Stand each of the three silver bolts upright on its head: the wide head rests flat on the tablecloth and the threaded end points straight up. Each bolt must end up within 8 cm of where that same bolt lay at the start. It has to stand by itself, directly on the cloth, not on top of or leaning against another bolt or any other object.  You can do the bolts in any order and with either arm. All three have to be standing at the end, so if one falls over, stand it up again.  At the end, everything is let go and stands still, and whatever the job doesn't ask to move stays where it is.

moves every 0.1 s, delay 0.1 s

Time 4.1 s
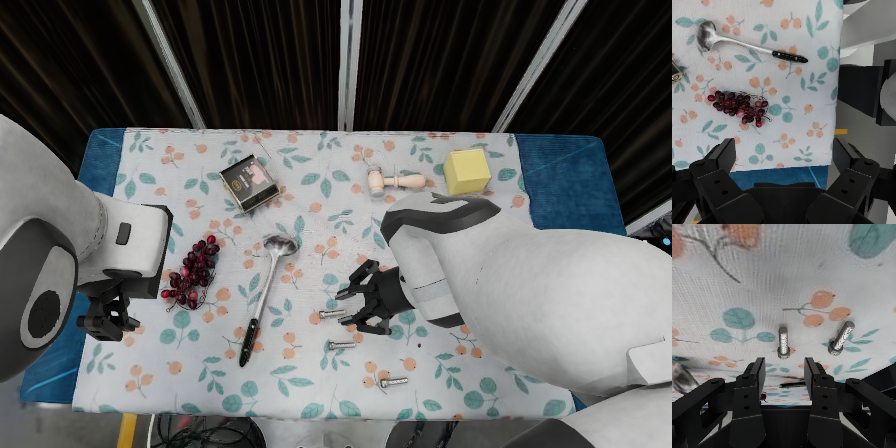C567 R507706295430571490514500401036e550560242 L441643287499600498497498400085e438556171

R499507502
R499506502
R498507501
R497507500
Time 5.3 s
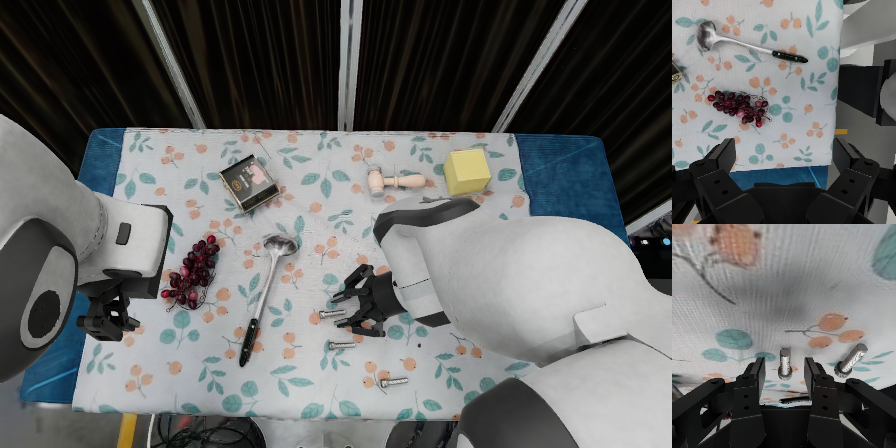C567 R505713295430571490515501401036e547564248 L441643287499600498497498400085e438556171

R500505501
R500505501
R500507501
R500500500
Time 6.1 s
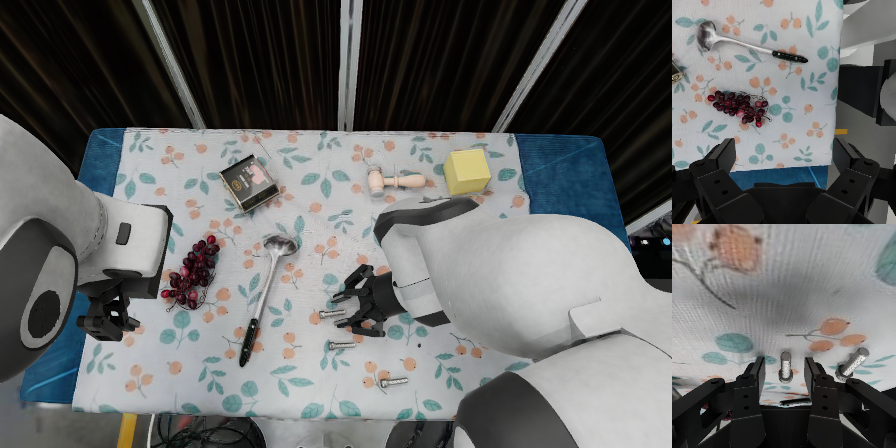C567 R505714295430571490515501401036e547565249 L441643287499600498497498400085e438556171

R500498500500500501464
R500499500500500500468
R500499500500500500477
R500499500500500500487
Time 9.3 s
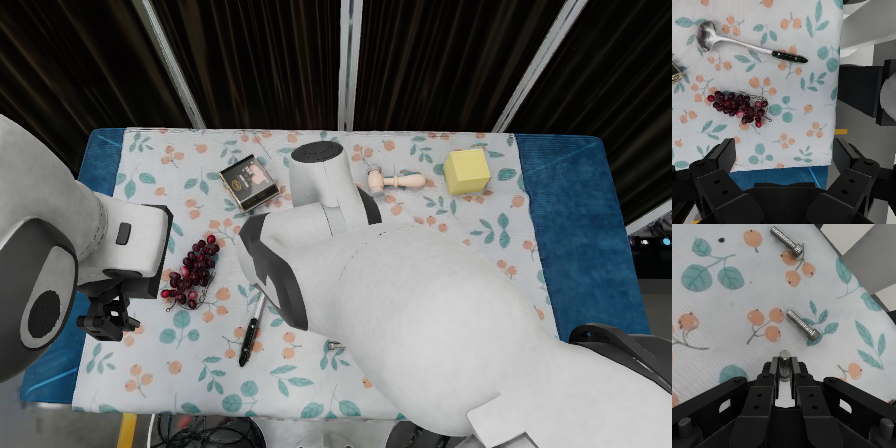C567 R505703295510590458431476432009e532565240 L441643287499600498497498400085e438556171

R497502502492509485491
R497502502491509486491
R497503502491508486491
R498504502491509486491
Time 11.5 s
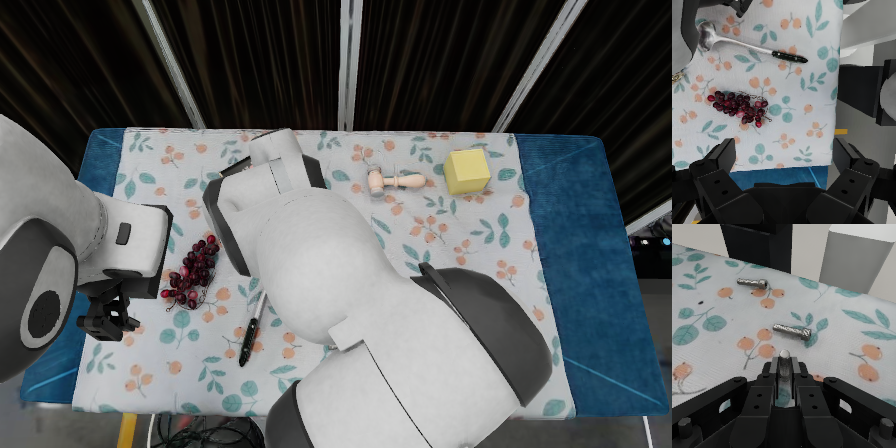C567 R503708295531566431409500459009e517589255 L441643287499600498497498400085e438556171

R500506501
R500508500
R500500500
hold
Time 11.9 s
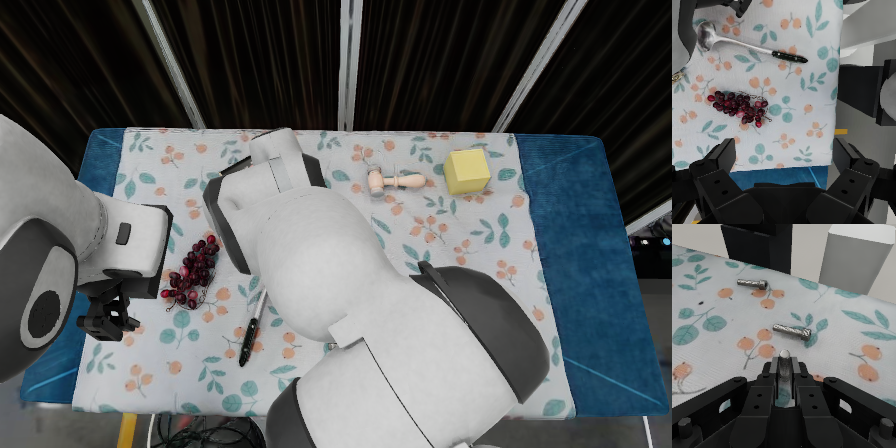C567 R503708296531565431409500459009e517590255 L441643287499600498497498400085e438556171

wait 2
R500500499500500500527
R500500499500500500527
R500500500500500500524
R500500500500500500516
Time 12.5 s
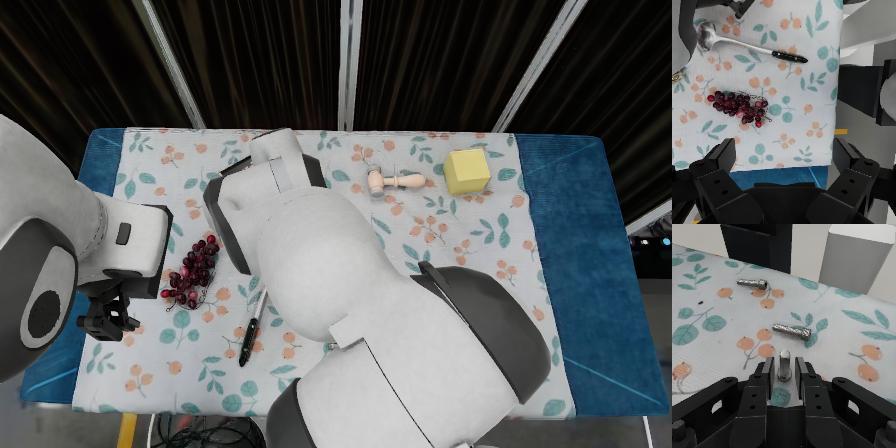C567 R503708295531565431409500459024e517589255 L441643287499600498497498400085e438556171

R500499500500500500507
hold
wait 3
R499487505
R497474510
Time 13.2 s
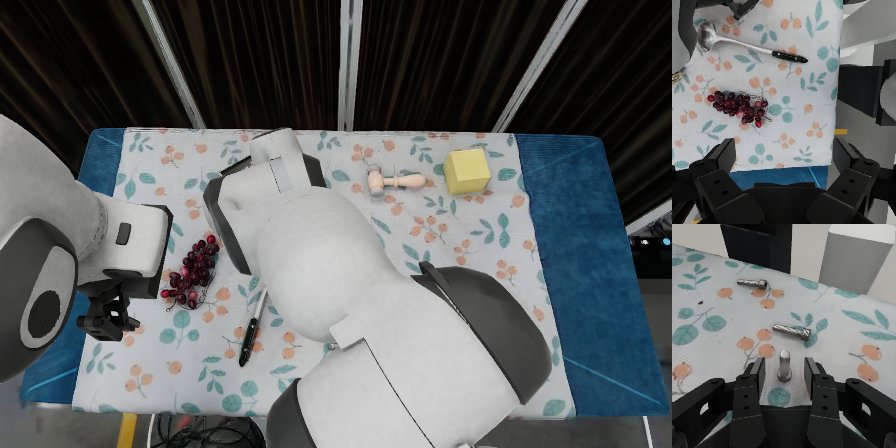C567 R503708296531565431409500459036e517588255 L441643287499600498497498400085e438556171

R498472510504496506500
R501481505507492512500
R505490497509491514500
R505491496509491514500
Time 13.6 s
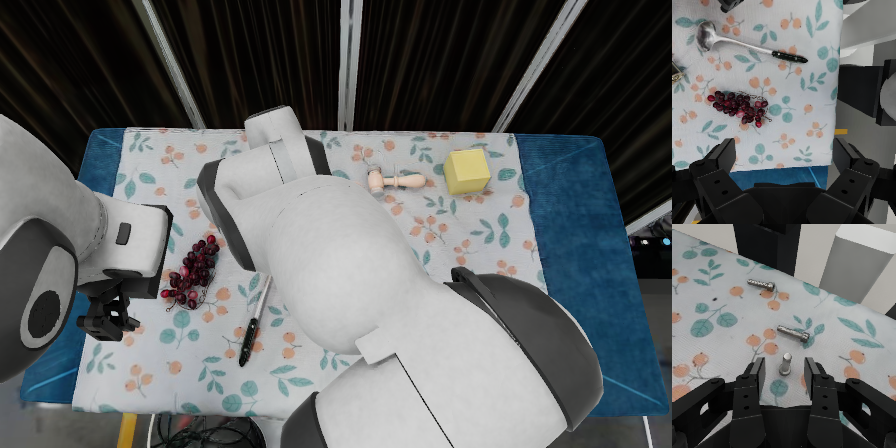C567 R502698299528573438413492452036e522580251 L441643287499600498497498400085e438556171

R505491497510491514500
R506492495509492514500
R506494493509492514500
R507495494509492515500
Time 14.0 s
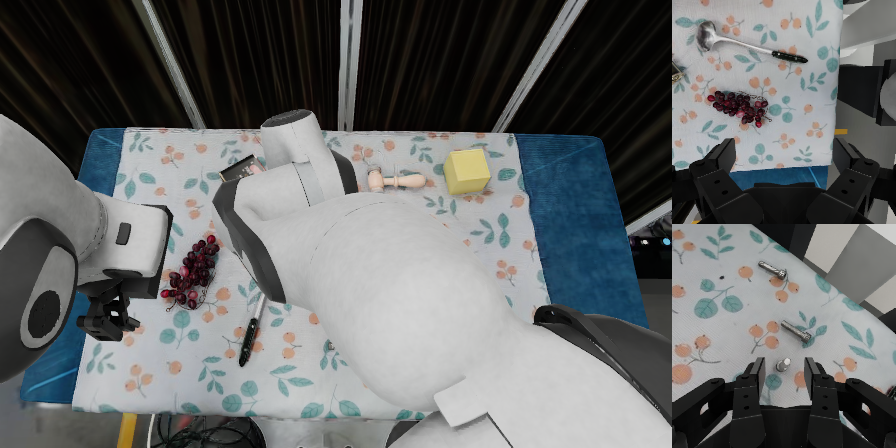C567 R504694298518585451422482439036e530567241 L441643287499600498497498400085e438556171

R507496493509491515500
R507497492509492515500
R506499491509492514500
R507500490509492514500
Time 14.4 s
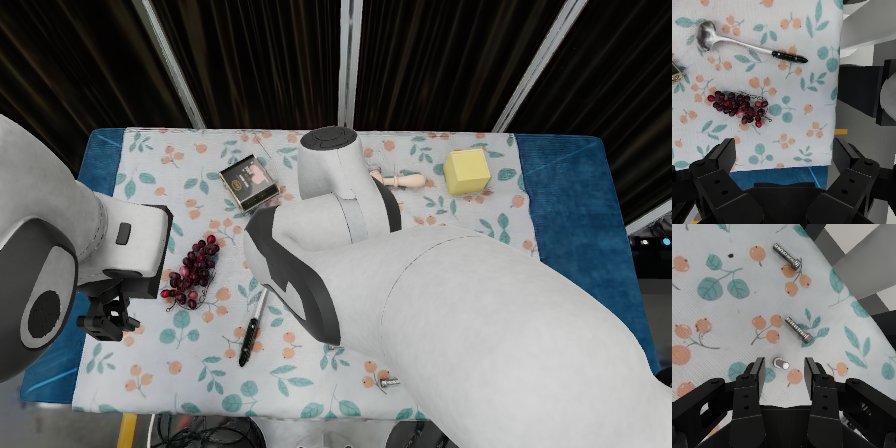C567 R507692295504593465436475427036e541557232 L441643287499600498497498400085e438556171

R507501490509492515500
R507501490509492515500
R507502490509491515500
R506503489509491515500
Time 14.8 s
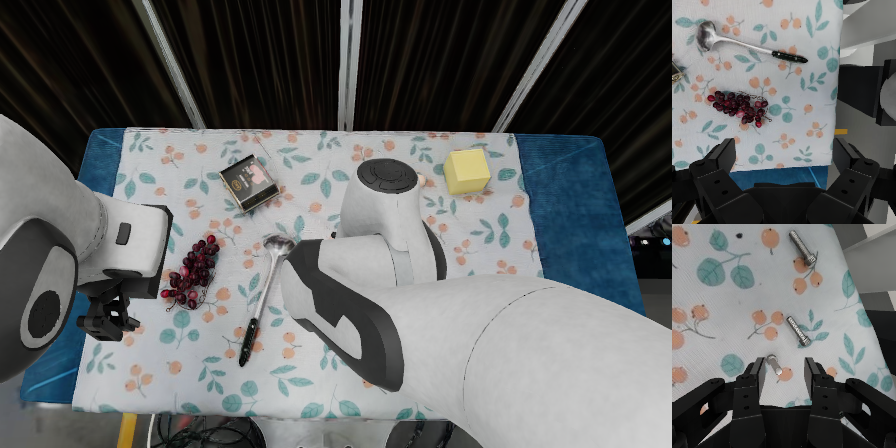C567 R510692291488596477452474416036e550552225 L441643287499600498497498400085e438556171

R506505490509492515500
R506506490509492514500
R504507490509492515500
R503507490509492515500
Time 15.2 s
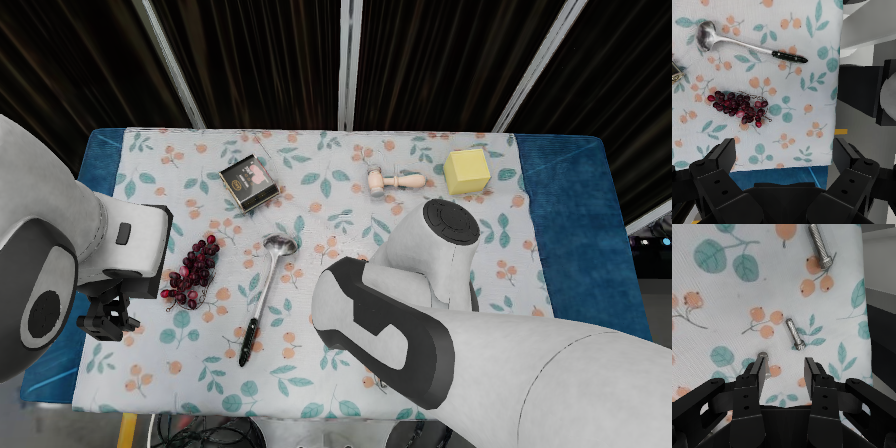C567 R513694287470594486469477408036e556550220 L441643287499600498497498400085e438556171

R504508492509492515500
R504508493509492515500
R502509494509492515500
R501512494509492515500
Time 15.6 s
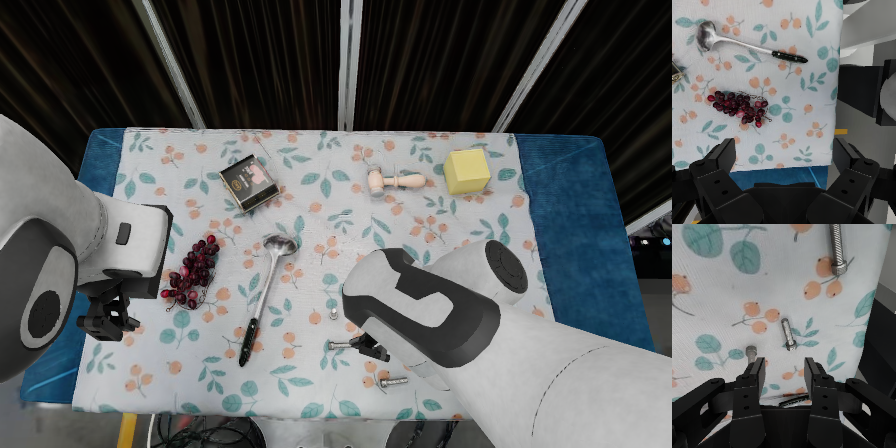C567 R514697283452587493486484402036e557550220 L441643287499600498497498400085e438556171

R500514495509492515500
R499514497509492514500
R500508500505496508500
R498507502503498504500
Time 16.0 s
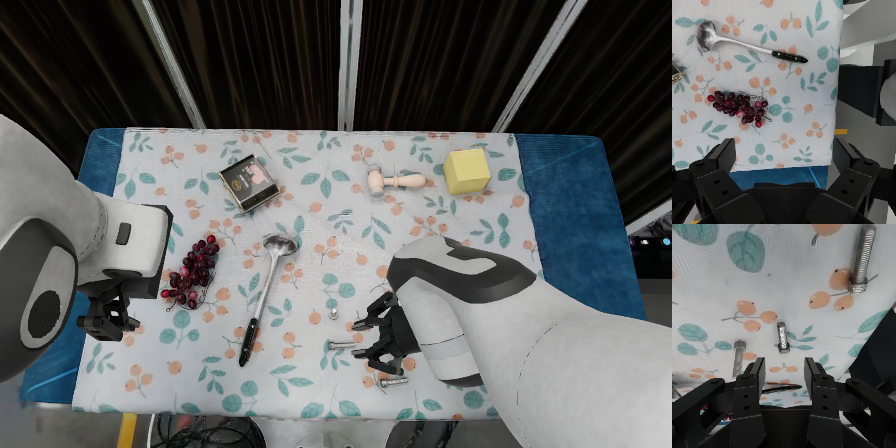C567 R514702280436577496500494400036e554552226 L441643287499600498497498400085e438556171

R495506501503498503500
R497509500502499503500
R499509501502499503500
R497506503502498503500
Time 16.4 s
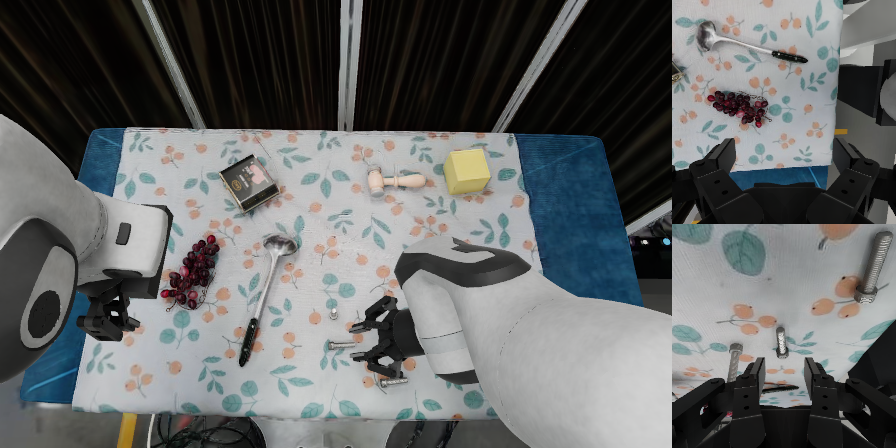C567 R513705279433574496503497400036e551554230 L441643287499600498497498400085e438556171

R497507501502499503500
R498508500501499502500
R499505501
R500502503
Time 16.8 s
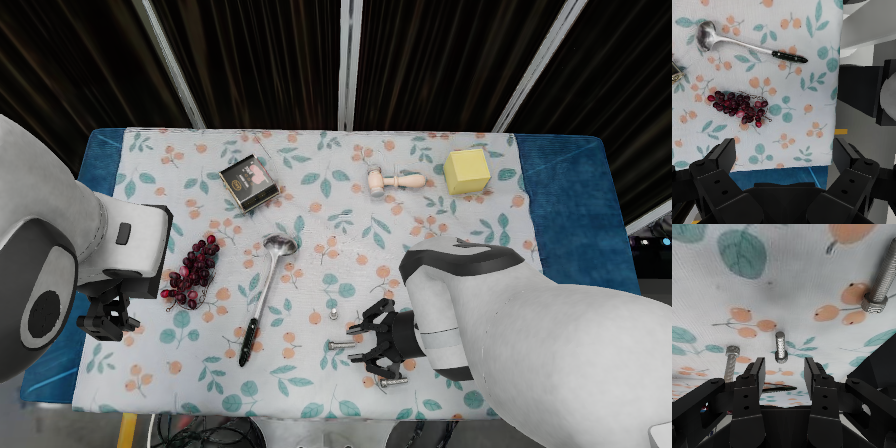C567 R512707279430572496505499400036e549556233 L441643287499600498497498400085e438556171

R499500503
hold
hold
hold
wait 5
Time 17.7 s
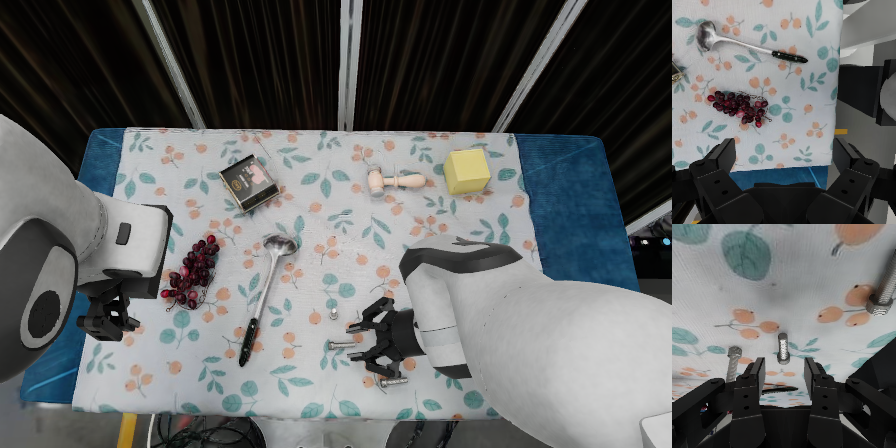C567 R512707280430572496505500400036e548556234 L441643287499600498497498400085e438556171

R499502501
R498505501501499501500
R497506501
R498507501
R497506502
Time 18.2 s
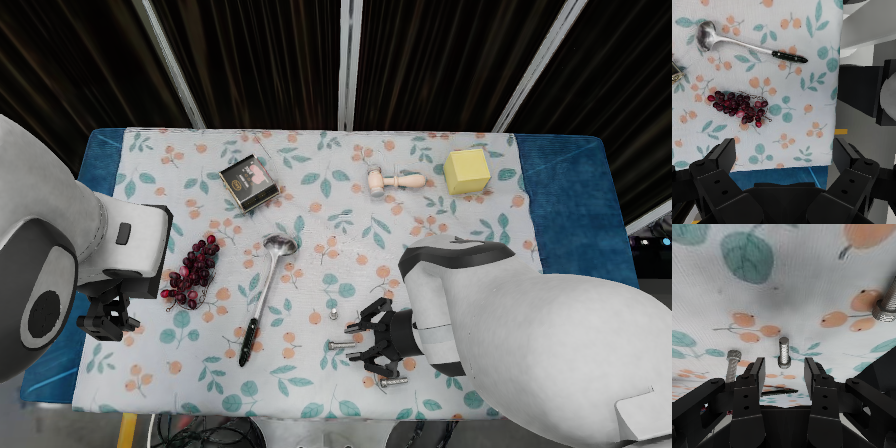C567 R511709280430571496506500400036e547558236 L441643287499600498497498400085e438556171

R497505502500499501500
R497505501
R498505500
R498505500
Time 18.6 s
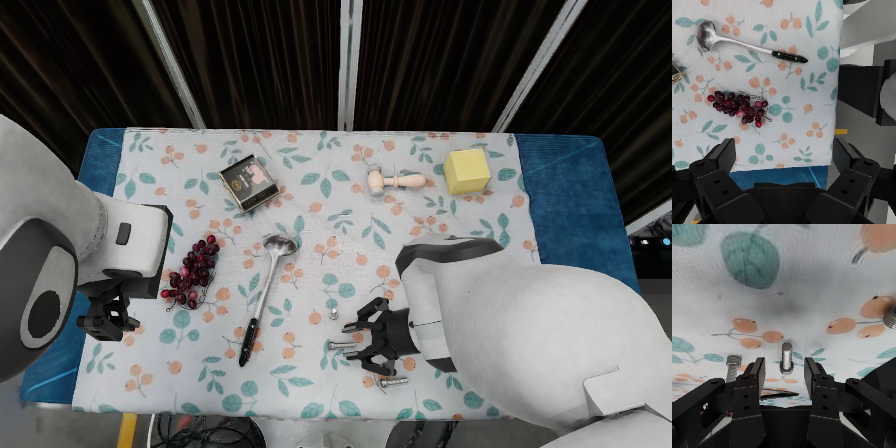C567 R510712280429570495507500400036e545559239 L441643287499600498497498400085e438556171

R497505500
R498504501
R499504500
R500504500
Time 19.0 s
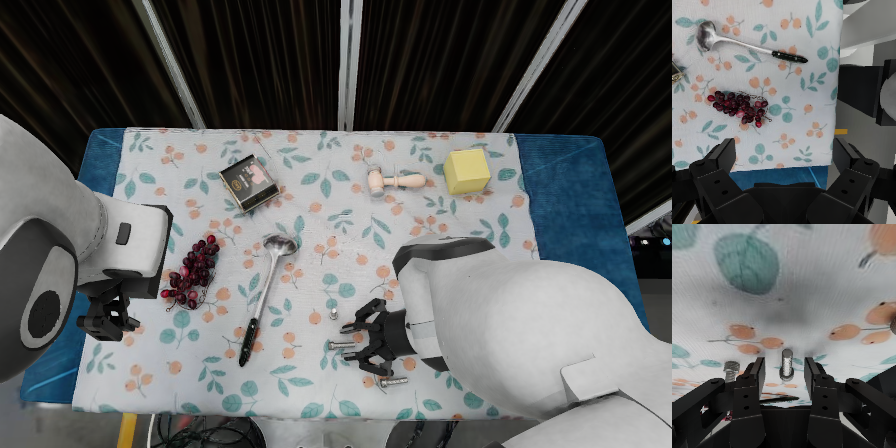C567 R509714280429570495507500400036e543561241 L441643287499600498497498400085e438556171

R500504500
R500500500
hold
R500499500
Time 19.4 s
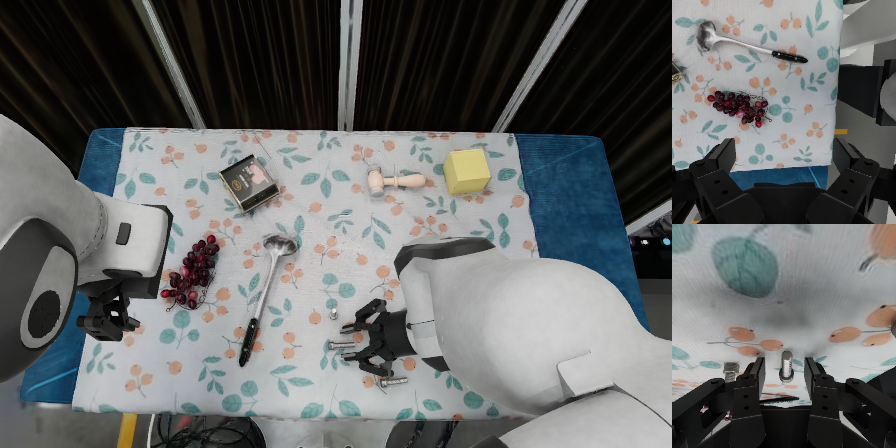C567 R509714280429570495507501400036e543561241 L441643287499600498497498400085e438556171

hold
R500498500500500500464
R500497500500500500464
R501497500500500500468
R501498500500500500477
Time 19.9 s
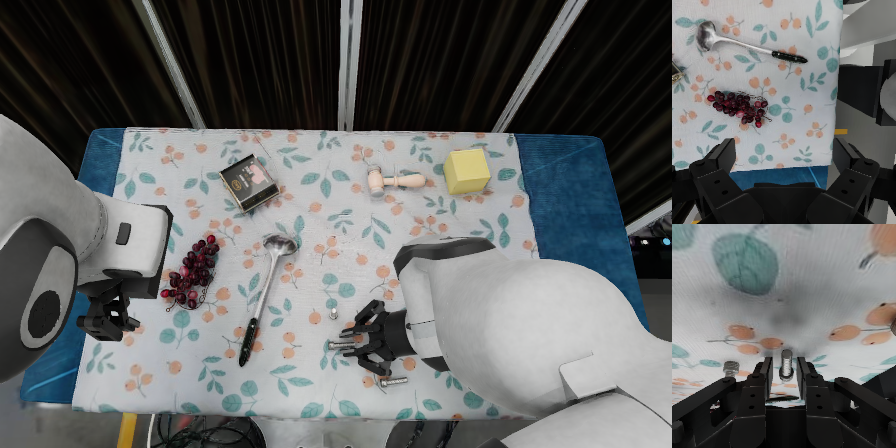C567 R509714280429570496507501400018e543561241 L441643287499600498497498400085e438556171

R501499499500500500487
R501499499500500500490
R501499499500500500490
R501499499500500500490
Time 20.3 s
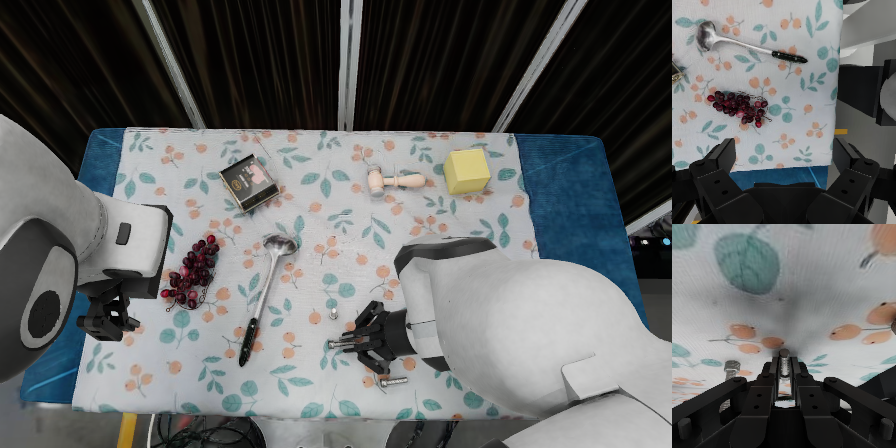C567 R509713280429570496507501400010e544561241 L441643287499600498497498400085e438556171

hold
hold
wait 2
R503494500497502498490
R505487500495504497490
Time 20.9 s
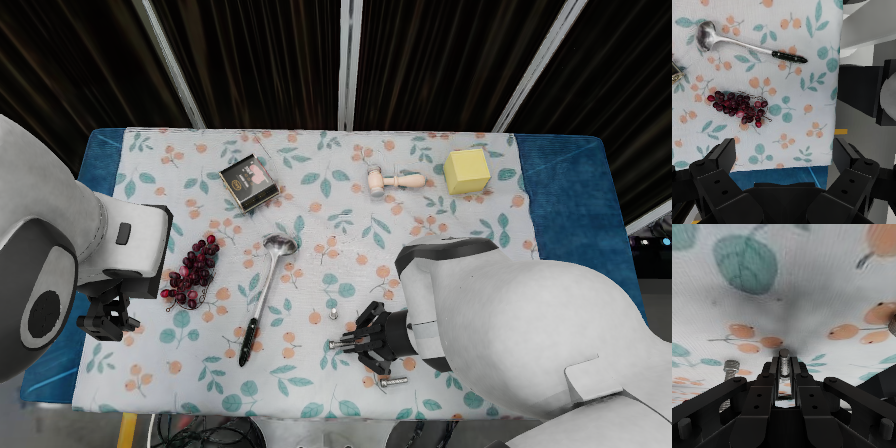C567 R510713280429570496506500400009e544560240 L441643287499600498497498400085e438556171

R505486500492508494490
R504490499489511493490
R503495498487511491490
R502494500488511492490
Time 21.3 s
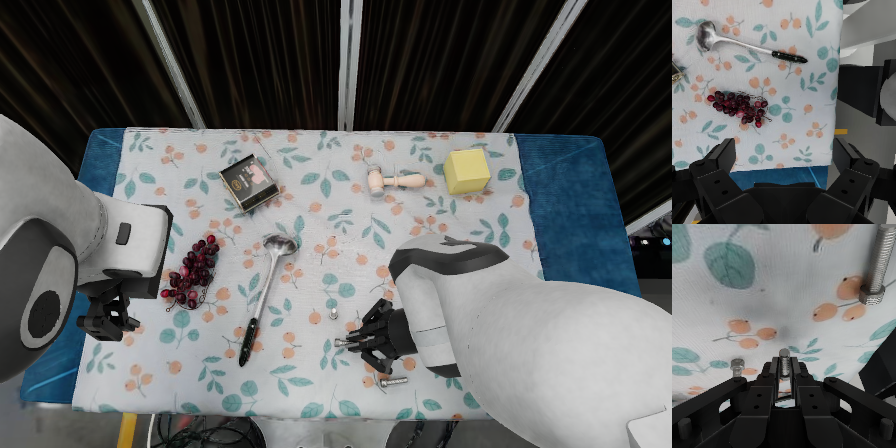C567 R512709280435575495492487401009e548556234 L441643287499600498497498400085e438556171

R502493500488511492490
R503494498488511492490
R503496499488511491490
R502495499488512491490
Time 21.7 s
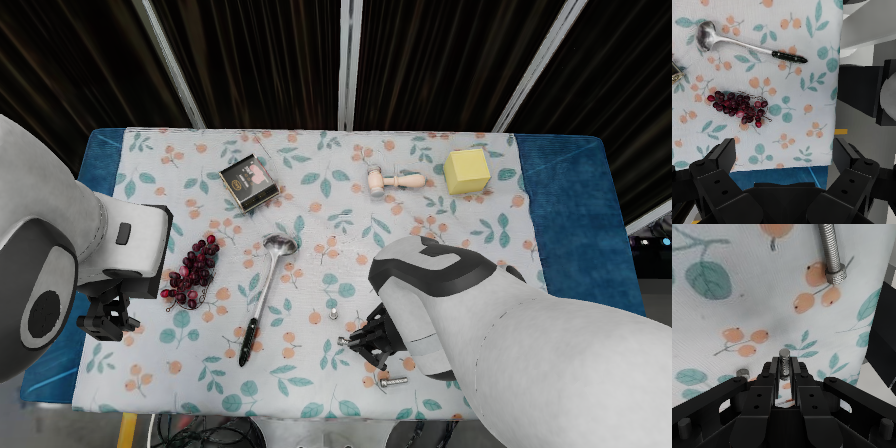C567 R513706280443582491473472408009e550554229 L441643287499600498497498400085e438556171

R502496498487511492490
R503495499487511492490
R503496500488512492490
R502496500488511492490
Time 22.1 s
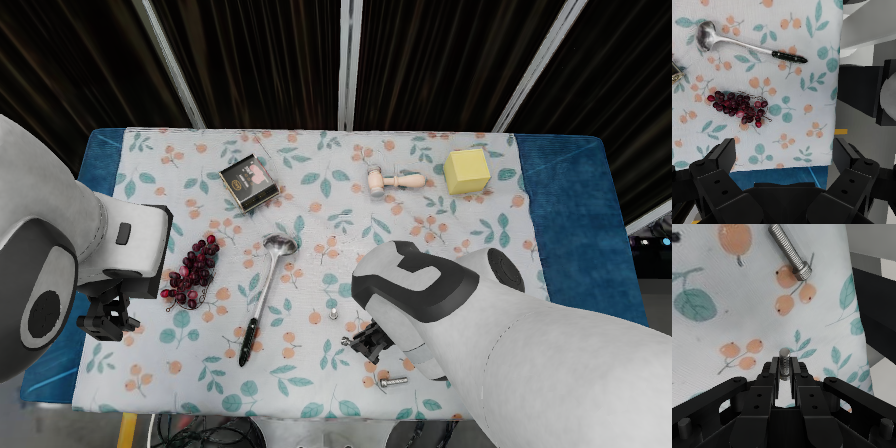C567 R515704280451586485454460421009e551553227 L441643287499600498497498400085e438556171

R502497499488511492490
R502497500487511491490
R502497501487512492490
R501498500487511492490
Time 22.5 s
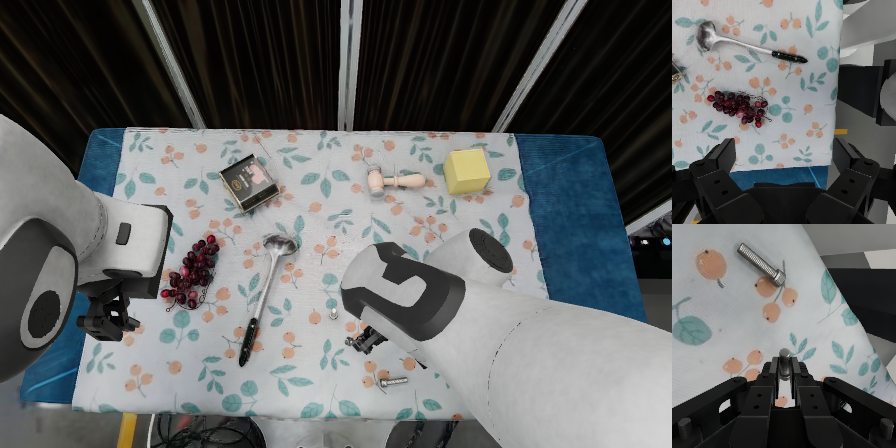C567 R516703279458588477436454439009e551553226 L441643287499600498497498400085e438556171

R502499500488511492490
R502500500488511491490
R501499500488511491490
R502500500487511492490
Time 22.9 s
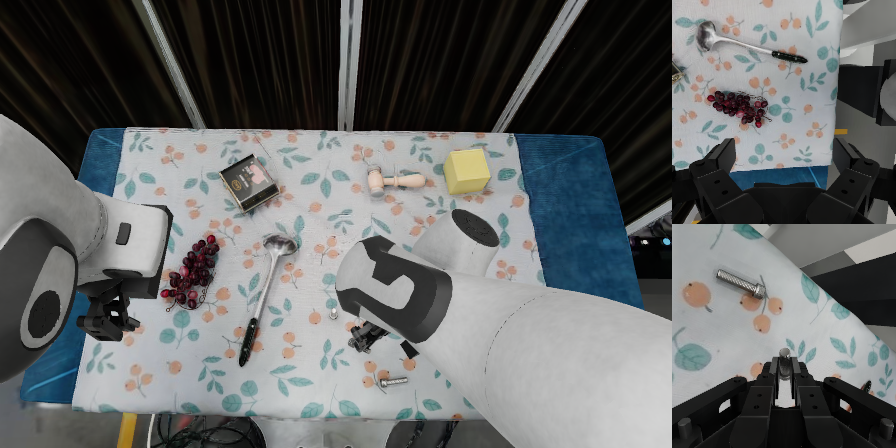C567 R517702279464588468421453460009e550553228 L441643287499600498497498400085e438556171

R502500501487511492490
R502501501487512492490
R501501501488511492490
R501501500488511492490
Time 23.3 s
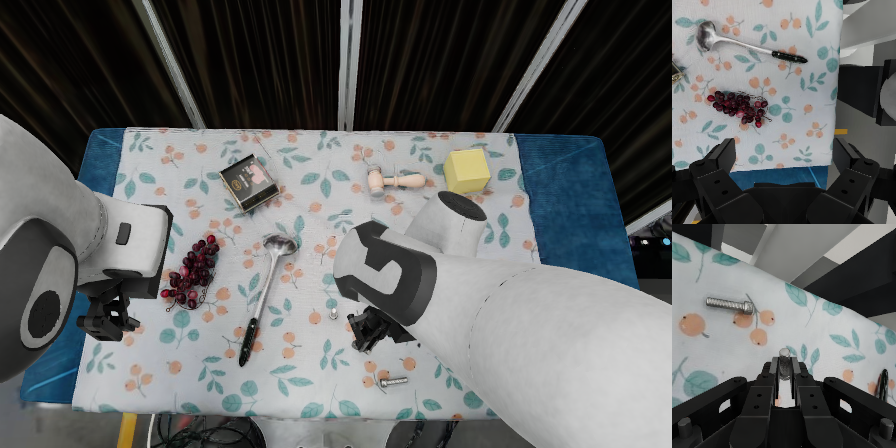C567 R517702278468585458411458483009e548555232 L441643287499600498497498400085e438556171

R501501500487511491490
R501501501487511492490
R501502501488511492490
R501503501488512492490
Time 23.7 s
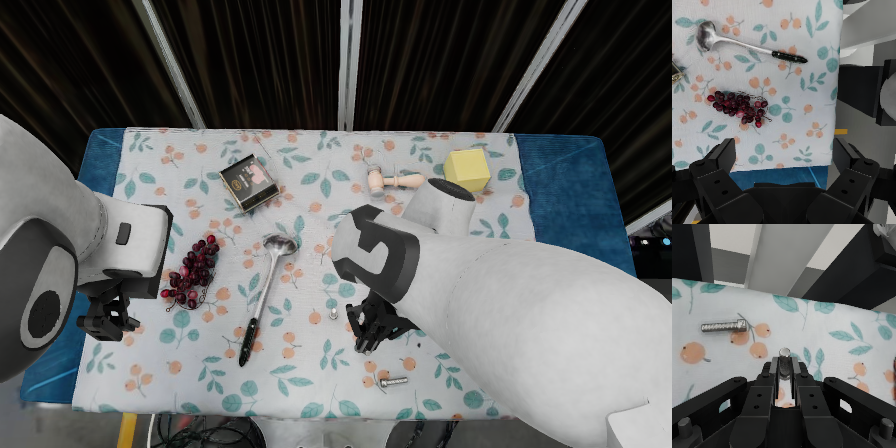C567 R518703278470580448405469506009e544558236 L441643287499600498497498400085e438556171

R500503500487512492490
R499503501487511492490
R499504502488511493490
R499504501488512493490
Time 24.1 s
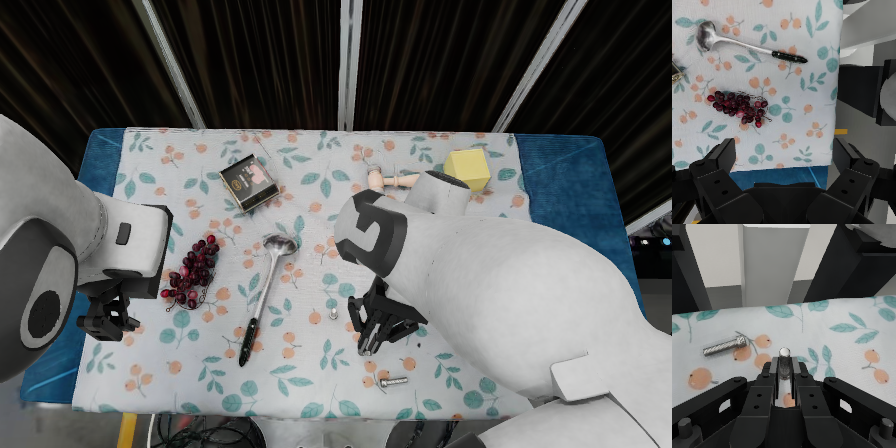C567 R518704277470574439405484527009e540562242 L441643287499600498497498400085e438556171

R499505501489510494490
R499507501491508495490
R498507502493507495490
R498504500496503498490
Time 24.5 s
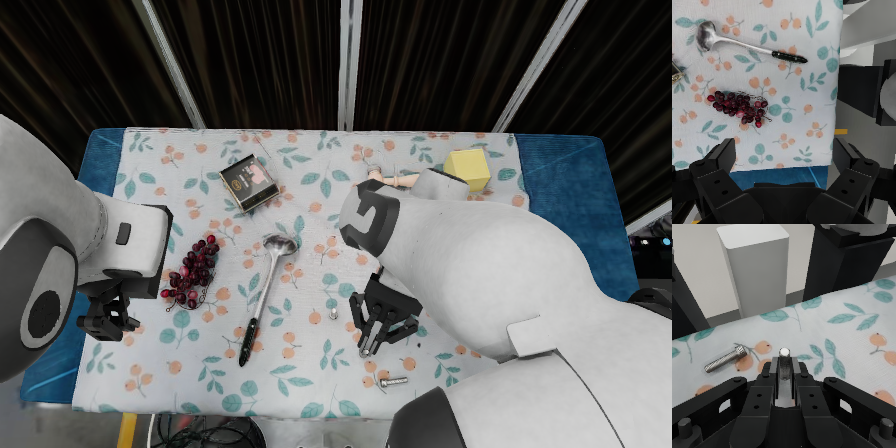C567 R519706277468567433409498542009e538567247 L441643287499600498497498400085e438556171

R499501501
hold
hold
hold
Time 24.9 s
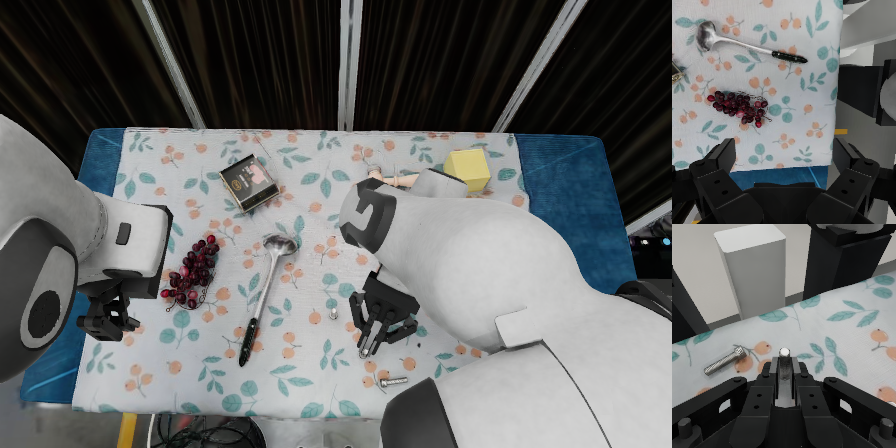C567 R519706277468566432410500543009e537568248 L441643287499600498497498400085e438556171

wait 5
R499503500
R500506500
R500507500
R500506501
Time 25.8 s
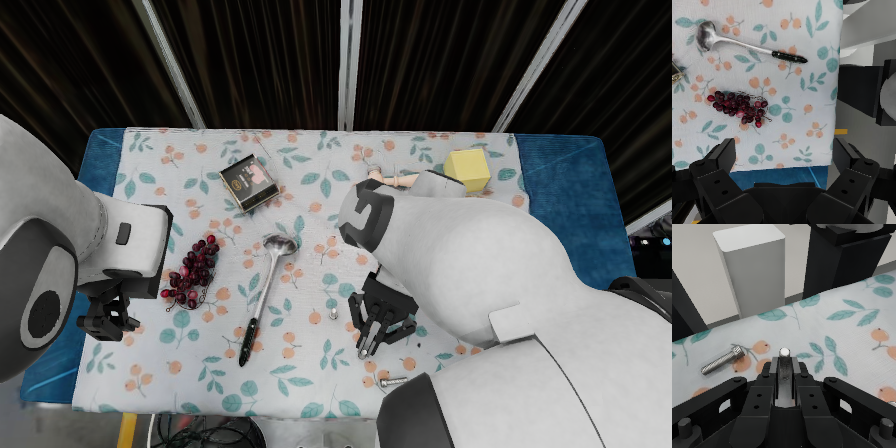C567 R518708277467566432410500543009e536569249 L441643287499600498497498400085e438556171

R500504501
R500504501
R500505500
R500506500
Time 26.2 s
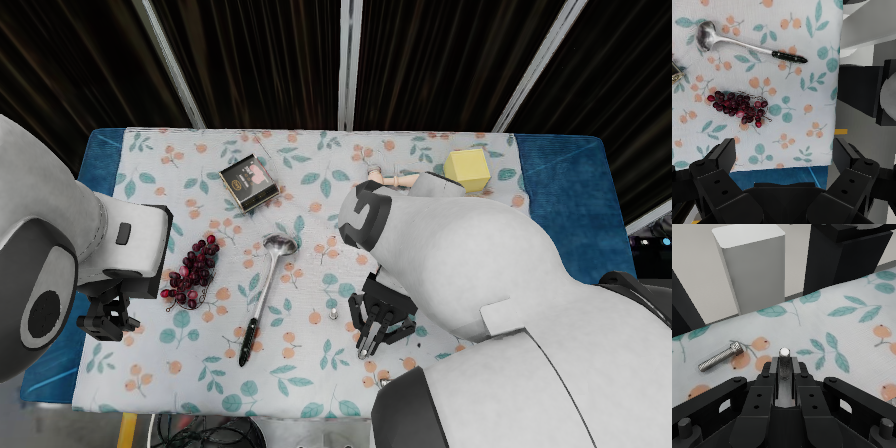C567 R518709277467566432410500543009e536570250 L441643287499600498497498400085e438556171

R500500500
hold
hold
hold
R500500499500500500526
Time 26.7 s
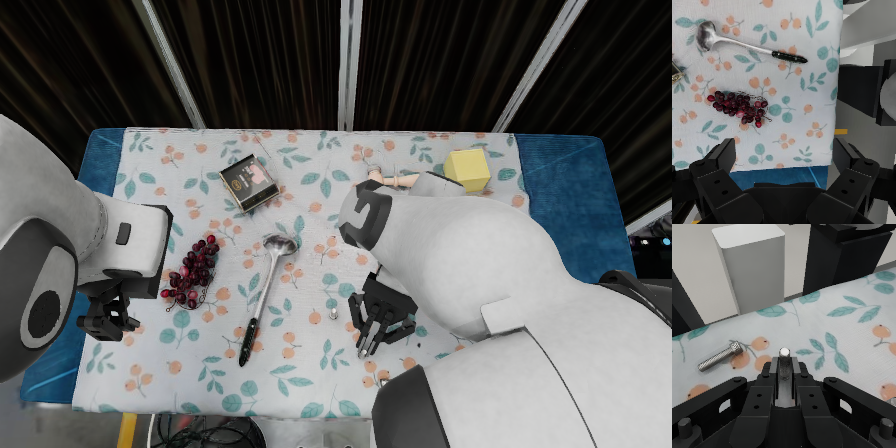C567 R518709277467566432410499543009e536570250 L441643287499600498497498400085e438556171

R500500499500500500526
R500500500500500500524
R500500500500500500516
R500499500499500500507
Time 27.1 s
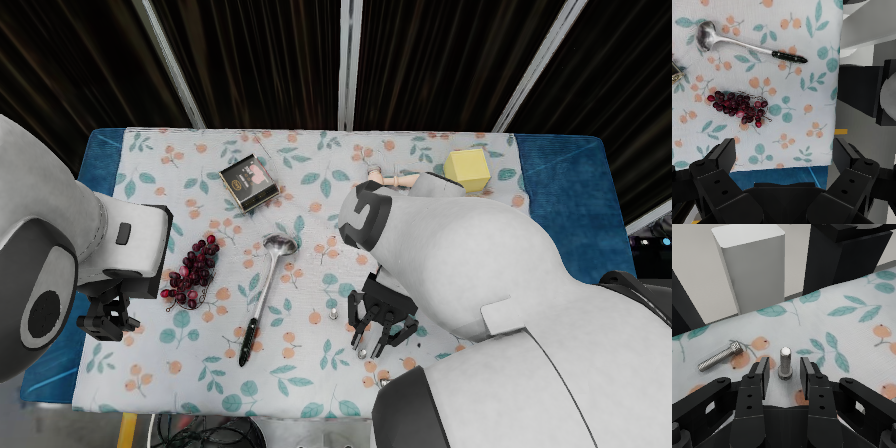C567 R518709277467566432410500543032e536570250 L441643287499600498497498400085e438556171

hold
hold
hold
hold
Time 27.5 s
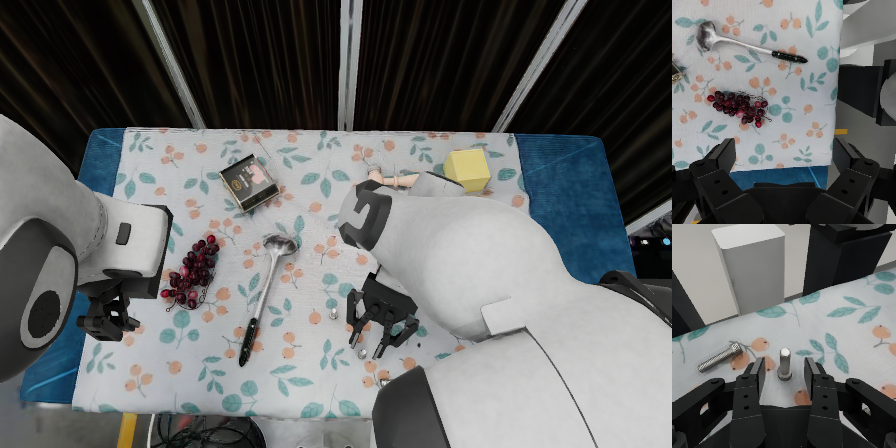C567 R518709277467565432410500543036e536570250 L441643287499600498497498400085e438556171

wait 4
R505487505
R509474510
R509472510505495505500
R507482504509489509500
R505494497511487510500
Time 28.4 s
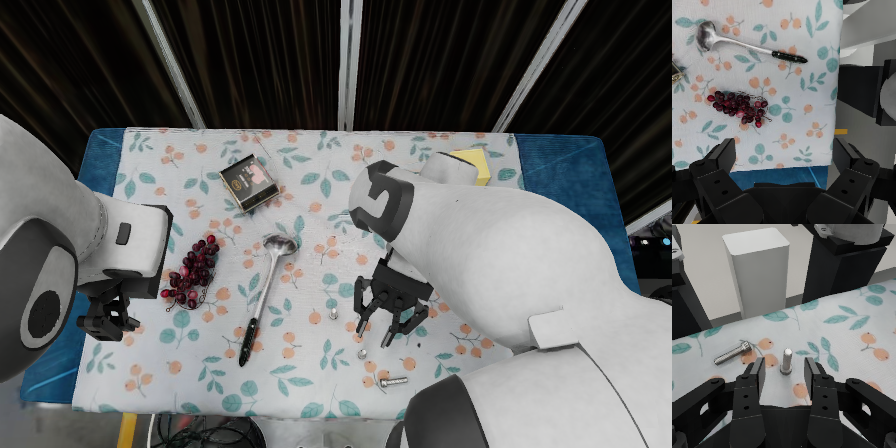C567 R521700281468567433408493538036e540566247 L441643287499600498497498400085e438556171

R505494498511488510500
R506490500511488510500
R507490499510488510500
R507493498510488510500
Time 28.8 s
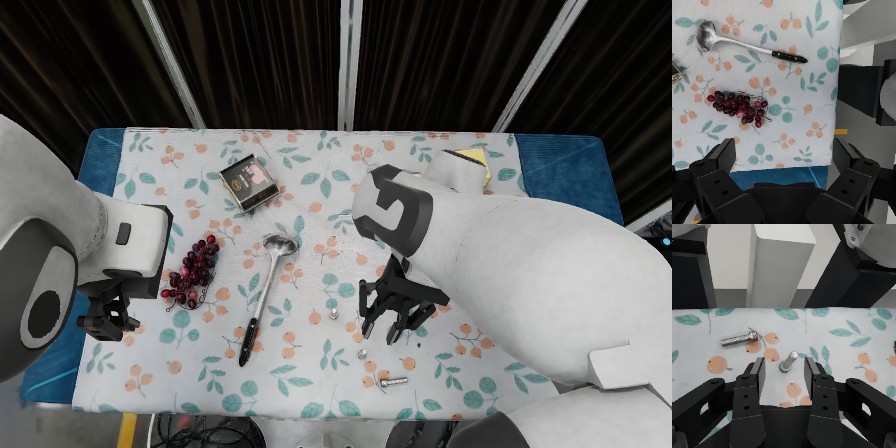C567 R523697281469572438405475517036e545561242 L441643287499600498497498400085e438556171

R507495497510488510500
R507494497511488510500
R506494496511488510500
R506495495511488510500
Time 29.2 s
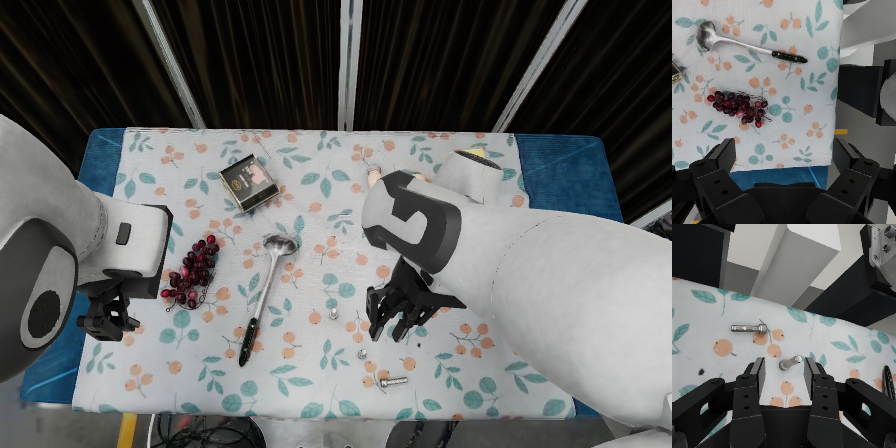C567 R526694281469576443409459495036e549557236 L441643287499600498497498400085e438556171

R507496495510488510500
R507497495510488510500
R507498495510488510500
R506498494511488510500
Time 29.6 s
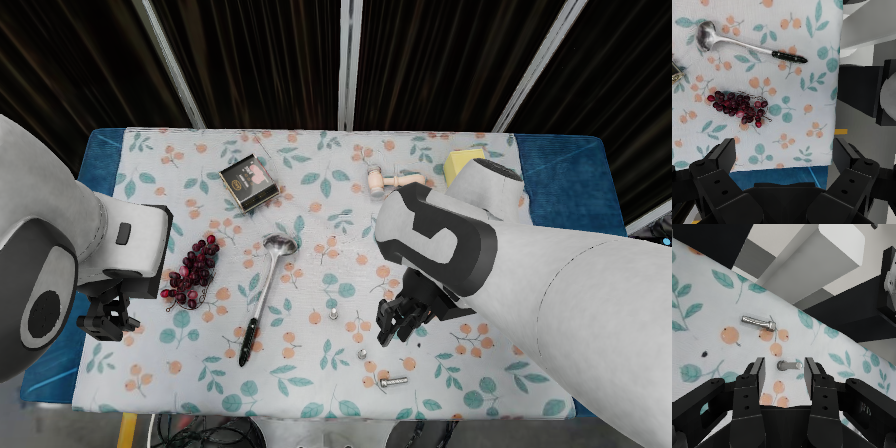C567 R529693280468580449419449471036e554554231 L441643287499600498497498400085e438556171

R506499494511488510500
R506499493511488510500
R506500493510488510500
R505501493510488510500
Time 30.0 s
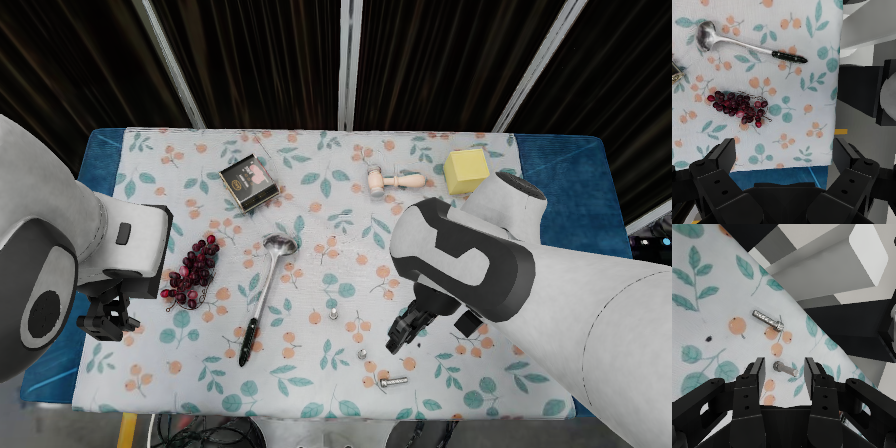C567 R532692278465582455435444449036e559552226 L441643287499600498497498400085e438556171

R505501494510488511500
R505502493511488511500
R505502493511488511500
R504503493511488510500
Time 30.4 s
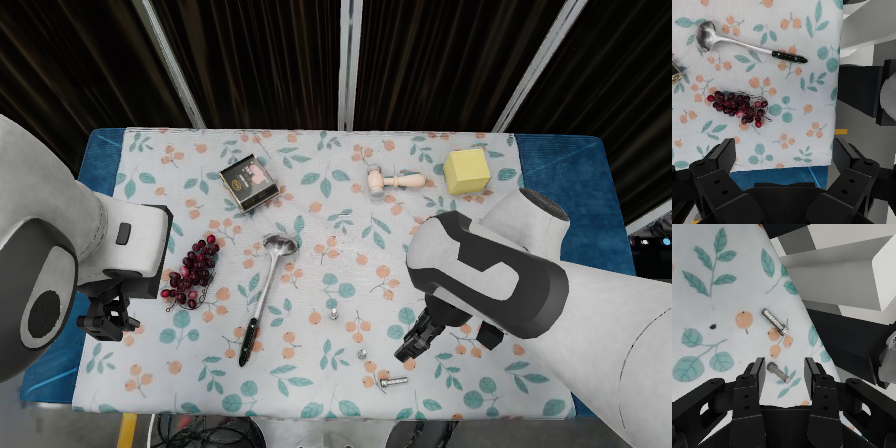C567 R534693275460582460455444430036e562551222 L441643287499600498497498400085e438556171

R503503493510488510500
R503504493510488511500
R503505493510489511500
R504506493511489511500
